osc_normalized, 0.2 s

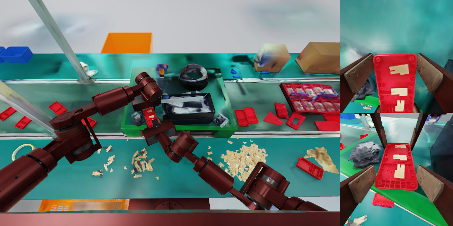R 457 84 125, 77 35 -54, 42 -91 -1, 61. L 544 118 121, 17 6 -98, 34 -94 0, 61. Base. Head 0 57. Camera 82 1 798, 54 0 -84, 0 -100 0

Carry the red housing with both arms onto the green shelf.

[0.000, 0.000, 0.000, 0.000, 0.000, 0.000, -0.51, 0.003, 0.011, -0.006, 0.002, 0.002, 0.004, -1.00, 0.000, 0.000, 0.000, 0.000, 0.000]
